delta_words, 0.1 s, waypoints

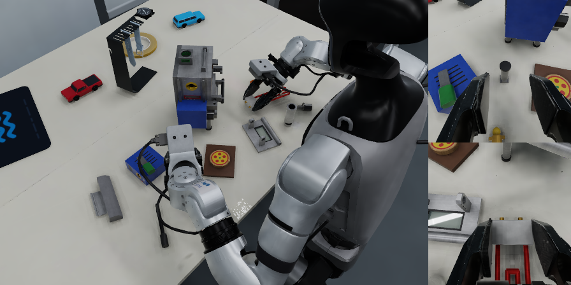R 95 678 660, -65 68 -34, -46 0 89, 40. L -69 630 463, -12 51 85, 99 -1 15, 41. Camera 711, 0 79 61, 100 0 0

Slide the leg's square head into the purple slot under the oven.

R left 1 up 4 away 1 tipaway 0 close 40 L right 0 tipaway 0 open 1
